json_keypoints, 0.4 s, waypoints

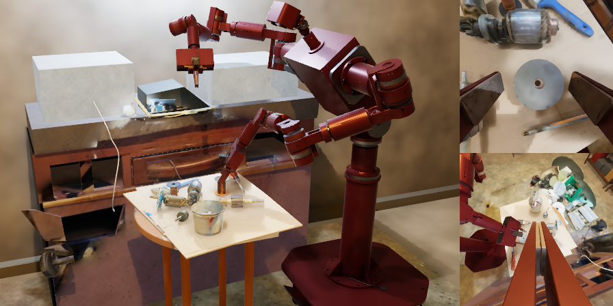R 456 -189 429, 15 67 -73, 98 -21 1, 0. L 385 -98 77, 46 -19 -87, -38 -92 0, 73. Camera 996 1681 857, -32 -88 -34, -94 34 0
{"right": {"points": [438.5, -269.4, 516.3, 446.3, -187.1, 428.8, 465.8, -191.2, 428.9]}, "left": {"points": [329.7, -74.6, 181.3, 367.1, -140.8, 77.5, 402.6, -54.7, 77.1]}}

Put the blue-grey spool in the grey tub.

{"right": {"points": [438.6, -269.5, 516.3, 446.5, -187.2, 428.8, 466.0, -191.3, 428.9]}, "left": {"points": [334.6, -77.1, 169.5, 371.4, -143.8, 65.6, 407.7, -57.1, 65.2]}}
